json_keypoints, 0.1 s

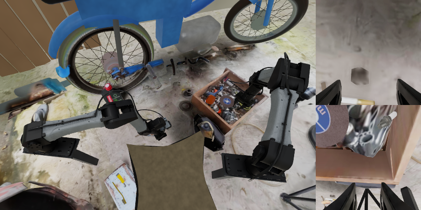R 399 -510 208, -18 19 -96, -70 -71 -1, 30. L 234 -44 76, 26 -43 -86, -82 -57 3, 66. Camera -100 -76 1030, 49 8 -87, 11 -99 -3
{"right": {"points": [420.7, -532.8, 323.9, 416.5, -492.1, 208.4, 381.4, -527.4, 207.9]}, "left": {"points": [202.7, 7.7, 179.3, 199.0, -68.6, 77.2, 269.9, -19.9, 74.5]}}

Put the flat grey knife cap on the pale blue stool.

{"right": {"points": [420.9, -532.8, 323.9, 416.3, -492.5, 208.4, 382.1, -527.1, 207.9]}, "left": {"points": [191.8, 10.6, 206.0, 207.9, -63.3, 103.3, 255.6, 8.7, 95.6]}}
